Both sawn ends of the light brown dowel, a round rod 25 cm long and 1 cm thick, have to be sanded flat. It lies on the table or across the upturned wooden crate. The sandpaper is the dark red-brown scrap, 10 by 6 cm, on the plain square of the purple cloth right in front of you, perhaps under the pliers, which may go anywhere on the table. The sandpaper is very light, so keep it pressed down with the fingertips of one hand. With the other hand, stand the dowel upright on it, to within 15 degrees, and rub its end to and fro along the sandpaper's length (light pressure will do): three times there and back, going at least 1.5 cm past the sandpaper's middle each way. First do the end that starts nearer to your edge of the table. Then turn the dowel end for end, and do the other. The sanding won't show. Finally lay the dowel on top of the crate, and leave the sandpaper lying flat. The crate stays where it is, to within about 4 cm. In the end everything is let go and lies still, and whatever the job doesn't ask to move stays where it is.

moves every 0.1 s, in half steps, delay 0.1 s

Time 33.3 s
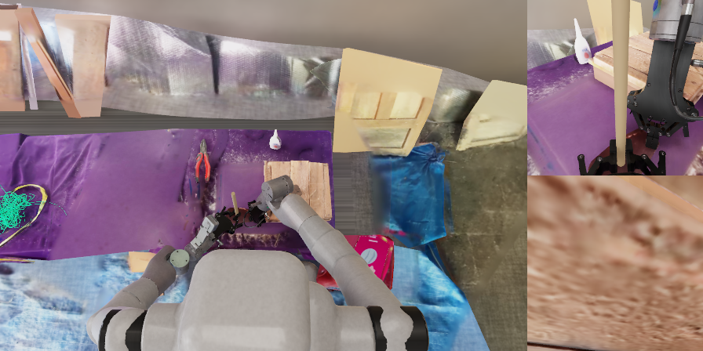C571 R487834320468593484545500411000e548739271 L476827326566531568572498431010e408745239

R503504496 L532502491
R503504496 L532502489
R504504499 L532502489
R504504499 L524502489
R503504496 L517502492
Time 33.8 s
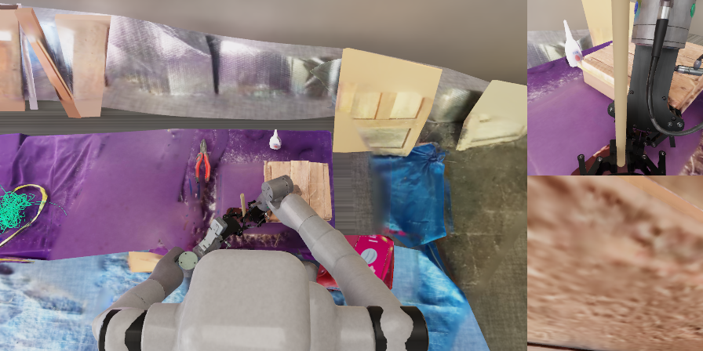C571 R487835320468593484545500411000e548739271 L483827324566530568572497431010e410746239

R503504496 L492502499
R504502499 L473502504
R504502499 L456502512
R503504496 L441500520
R503504496 L434500525
